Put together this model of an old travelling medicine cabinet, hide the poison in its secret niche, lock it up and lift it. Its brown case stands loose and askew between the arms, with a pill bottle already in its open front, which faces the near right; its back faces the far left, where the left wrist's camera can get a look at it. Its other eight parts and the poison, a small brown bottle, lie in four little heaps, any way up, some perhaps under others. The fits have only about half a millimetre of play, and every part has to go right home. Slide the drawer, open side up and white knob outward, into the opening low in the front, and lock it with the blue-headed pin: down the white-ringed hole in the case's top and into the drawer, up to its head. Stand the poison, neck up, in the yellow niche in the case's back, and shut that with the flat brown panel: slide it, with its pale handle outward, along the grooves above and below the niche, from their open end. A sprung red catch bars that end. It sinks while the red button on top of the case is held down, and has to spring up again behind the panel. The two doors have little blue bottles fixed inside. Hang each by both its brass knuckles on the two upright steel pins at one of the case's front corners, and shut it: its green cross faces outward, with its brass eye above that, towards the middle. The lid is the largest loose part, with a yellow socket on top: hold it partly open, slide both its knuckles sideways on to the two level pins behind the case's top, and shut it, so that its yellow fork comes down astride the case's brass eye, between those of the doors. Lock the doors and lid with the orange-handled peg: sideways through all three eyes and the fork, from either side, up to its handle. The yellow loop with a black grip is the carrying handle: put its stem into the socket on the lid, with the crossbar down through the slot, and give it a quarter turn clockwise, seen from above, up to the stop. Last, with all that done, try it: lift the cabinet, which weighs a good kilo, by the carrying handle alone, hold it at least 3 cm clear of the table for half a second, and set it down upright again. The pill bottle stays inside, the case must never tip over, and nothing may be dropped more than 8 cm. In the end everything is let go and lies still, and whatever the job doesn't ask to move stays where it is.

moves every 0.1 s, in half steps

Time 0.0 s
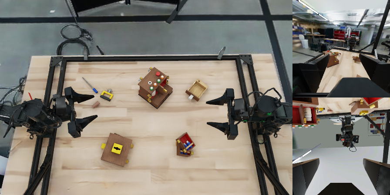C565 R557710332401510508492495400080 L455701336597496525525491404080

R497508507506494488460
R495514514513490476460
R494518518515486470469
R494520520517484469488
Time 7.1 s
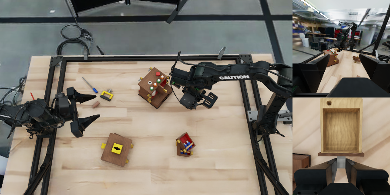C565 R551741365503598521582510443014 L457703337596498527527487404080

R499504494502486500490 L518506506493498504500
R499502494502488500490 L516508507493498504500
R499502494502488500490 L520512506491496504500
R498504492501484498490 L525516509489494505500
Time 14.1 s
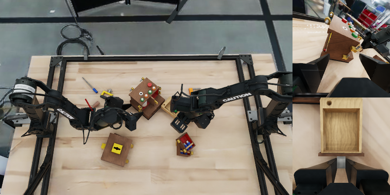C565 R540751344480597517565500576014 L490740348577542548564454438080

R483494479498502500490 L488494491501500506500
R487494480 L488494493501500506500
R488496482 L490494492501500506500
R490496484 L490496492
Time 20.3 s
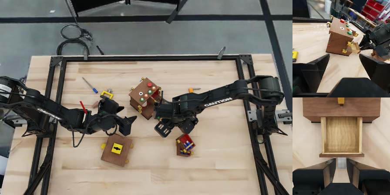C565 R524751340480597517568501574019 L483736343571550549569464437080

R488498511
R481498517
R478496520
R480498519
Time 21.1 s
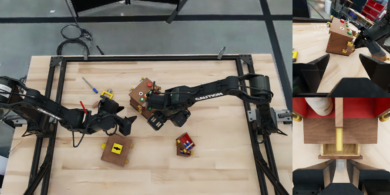C565 R517751347480596518568500573019 L483736343571550549569464437080

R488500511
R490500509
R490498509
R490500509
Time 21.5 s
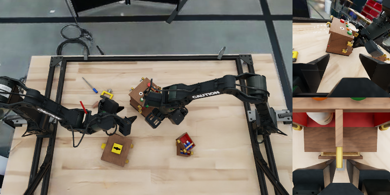C565 R515751349480597517568501573019 L483736343571550549569464437080

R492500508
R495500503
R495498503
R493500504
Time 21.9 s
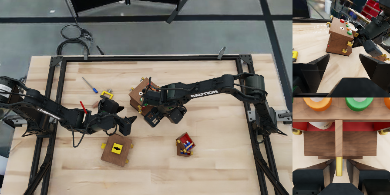C565 R514751350481597517568500573019 L483736343571550549569464437080

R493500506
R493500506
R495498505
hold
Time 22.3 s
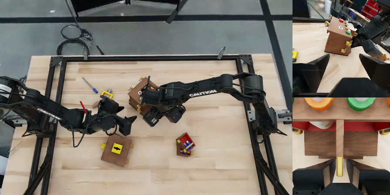C565 R513751351481597517568501573019 L483736343571550549569464437080

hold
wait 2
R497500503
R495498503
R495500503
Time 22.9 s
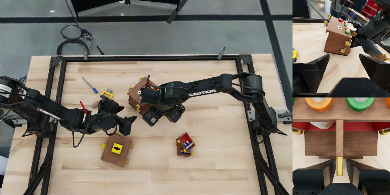C565 R512750351481597517568501573019 L483736343571550549569464437080

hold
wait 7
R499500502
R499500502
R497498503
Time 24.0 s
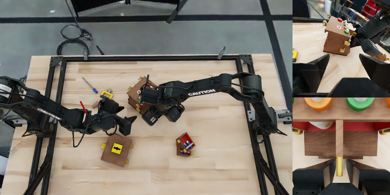C565 R512751352481597517568501573019 L483736343571550549568464437080

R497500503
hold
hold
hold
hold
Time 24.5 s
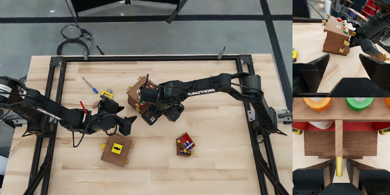C565 R511751352481597517568501573019 L483736343571550549568464437080

R498498500500500502504 L493500506502510510460
R498498499 L487502513505518519460
R503490497 L481504517506522525466
R507478494 L480506513506524527485
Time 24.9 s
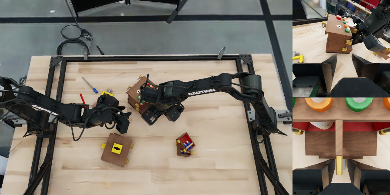C565 R511749352480596517568501573022 L480736345570558542565474428036

R507478496 L486502511505518519494
R505476497 L490502509504516518500
R507472494 L488502509504514516500
R506470492 L488500511504516518500
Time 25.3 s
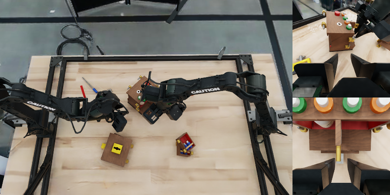C565 R513744351480596517568501574022 L478737347567566535559483421033

R505476495 L490500509503512514500
R501488498 L488500511504516518500
R500496498 L481504515508522525500
L478504520509526531500
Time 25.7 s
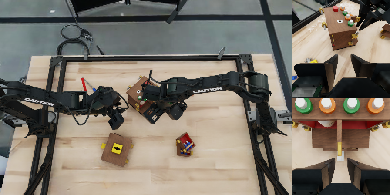C565 R513742351480596517568501574022 L474737349561574529549494413033

L477504518507528531500
L477502518507528531500
L477504518507528531500
L477504518507528531500
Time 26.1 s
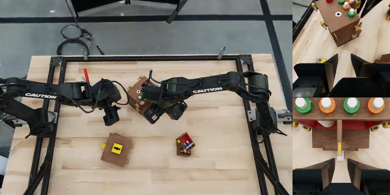C565 R513742351480596517568501574022 L470738353549585522532506405033

L475504518507526531500
L475504518507526531500
L477504518507526531500
L475504518505526532500
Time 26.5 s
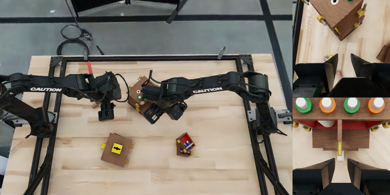C565 R513742351480596517568501574022 L465738356533593518511515402033

L475504518507526531500
L475506518507528531500
L476504520507528531500
L476504520505526532500
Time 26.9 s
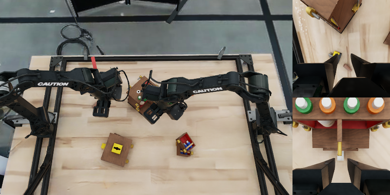C565 R513742351480596517568501574022 L460739360517597516488519402033

L476502520505526530500
L474504519507526531500
L474502519507526531500
L475502518507526531500
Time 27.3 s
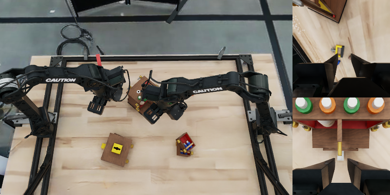C565 R513742351480596517568501574022 L455739364499598519467518407033

L476502520507528531500
L476502520507528531500
L476502520507526531500
L475504518505524530500
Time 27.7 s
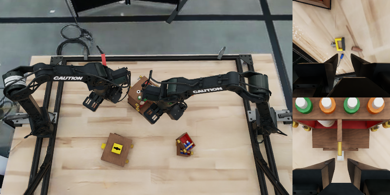C565 R513742351480596517568501574022 L450740367483595525447512416033

L477504518504524528500
L484502512505516519500
L488502511504514516500
L486504511504514516500
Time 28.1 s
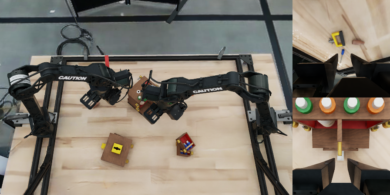C565 R513742351480596517568501574022 L447740370474592530436506424033

L486506511504514516500
L486504511504512516500
L492508508502506510500
L493510506
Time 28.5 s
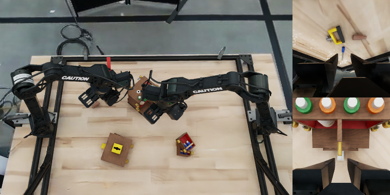C565 R513742351480596517568501574022 L445741372469589533430502428033

L495510505
L495510505500502502500
L497510503
L495508503
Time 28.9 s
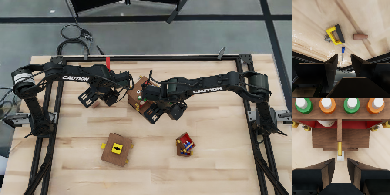C565 R513742351480596517568501574022 L444743373468589534430502429033

L495508505
L497510505499502502500
L497508505
L495508505
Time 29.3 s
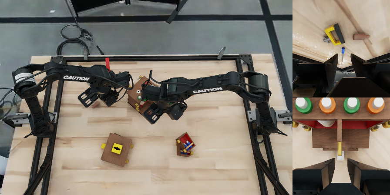C565 R513742351480596517568501574022 L443745373468589533429501430033

L497508503
L497508503500500502500
L497508505
L495510503500502502500
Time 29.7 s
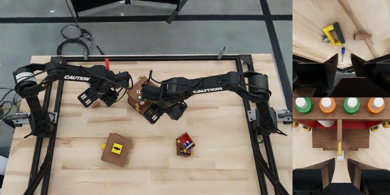C565 R513742351480596517568501574022 L443746374467588534429501430033

L497506503
hold
hold
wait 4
L497508505
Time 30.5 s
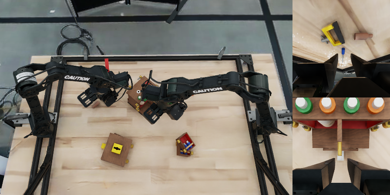C565 R513742351480596517568501574022 L442747374467588534428500430033

L493520512502502501500
L491522512
L490524511
L490524511
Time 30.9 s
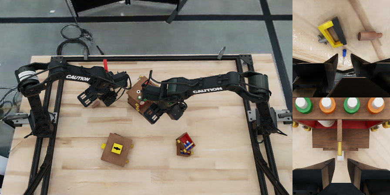C565 R513742351480596517568501574022 L441751377467588535428501431033

L494516508
L497510505
L497510507
L497510503
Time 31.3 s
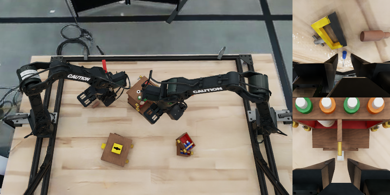C565 R513742351480596517568501574022 L440754378467588535428501431033

L497506503
L500502500500502500467
L500502500500502500467
L500502500500500500479
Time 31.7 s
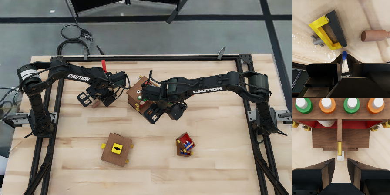C565 R513742351480596517568501574022 L439754378467588535427501431010

L498502499500500500490
L500500500500500500490
L500500500500500500490
L500494500
L500490500
L500474498
L498462500
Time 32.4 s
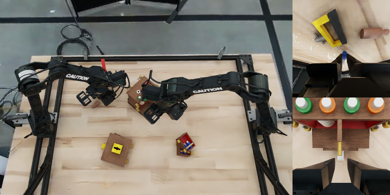C565 R513742351480596517568501574022 L439751378468588535427501431010

L500450500
L500444500
L500466498
L500488500
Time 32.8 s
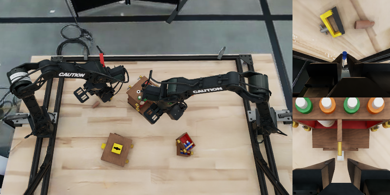C565 R513742351480596517568501574022 L439743378467588535427500431010

hold
hold
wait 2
R512500499 L504494499497500497490
R523502495 L507488496497498495490
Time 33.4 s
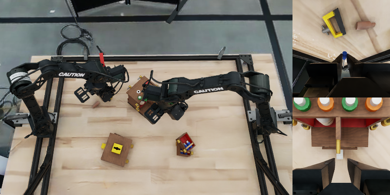C565 R514742351480596517568501574022 L440742378469589534428501431011

R529502493 L509484496496496493490
R529502493 L509484496496498493490
R528502496 L508484498496498493490
R530502495 L510482498496498491490
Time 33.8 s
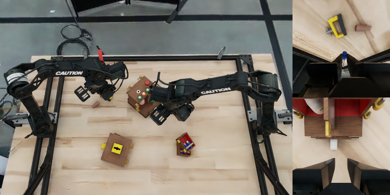C565 R520742349480596517568501574022 L442739377472591531429503430011

R530500495 L512482497496498491490
R530502495 L511482495494498491490
R527504494 L512482497494496491490
R530502495 L512482497496496491490
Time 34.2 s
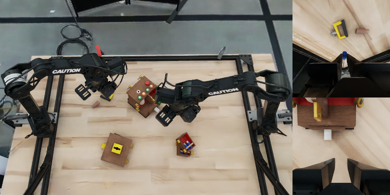C565 R526742348480596517568501574022 L444736377477594527431504428011

R530502495 L514482497496498491490
R526500496 L512484497496498491490
R525502494 L513480495493496489490
R525502494 L515478494493496487490
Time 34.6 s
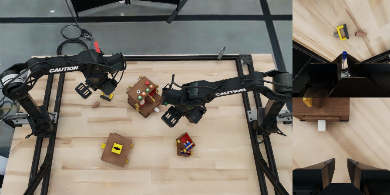C565 R532742347480596517568501574022 L447732376483596523432506427011

R529502493 L518474496492496485490
R530502495 L517476494492496485490
R528500496 L518476496493496487490
R518502496 L517476494493496487490
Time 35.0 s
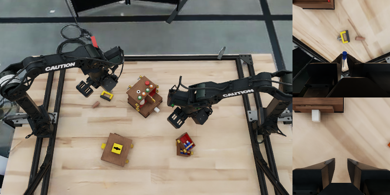C565 R537743346480596517568501574022 L450728375491598518435508424011

R506502499 L521474493492496485490
L519476493492496485490
L519474493492496485490
L516480496493496487490
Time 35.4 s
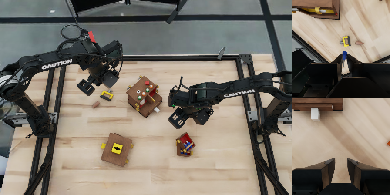C565 R538743346480596517568501574022 L454723374500599513439510422011

L517478494493496487490
L519478493492496485490
L519476493492494485490
L519476493492494485490
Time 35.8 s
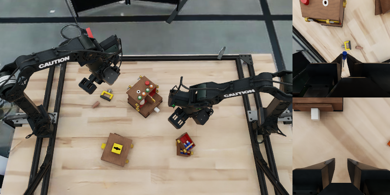C565 R538743346479596517568501574022 L458719373509599508442511419011

L516482496493496489490
L516482496493496487490
L519480495492496485490
L521478493490496484490
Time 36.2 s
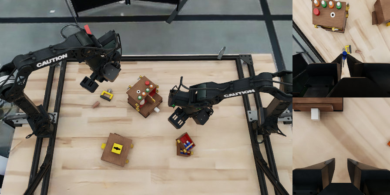C565 R538743346479596517568501574022 L461715372517598503446512417011

L523476493492496483490
L514486497495496489490
L514486497495496489490
L519482495491496486490
